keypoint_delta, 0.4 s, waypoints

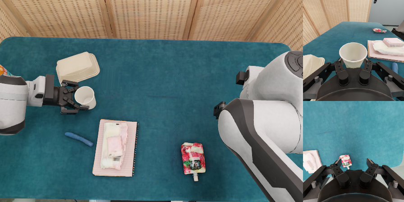R 261 640 189, 0 100 0, 98 0 -19, 85. L -254 812 326, 86 51 10, 12 -1 -99, 64. Camera 865, 1 93 37, 100 -1 0

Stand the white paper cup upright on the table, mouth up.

R500500500500500500500500500 L498502501500498497507496489
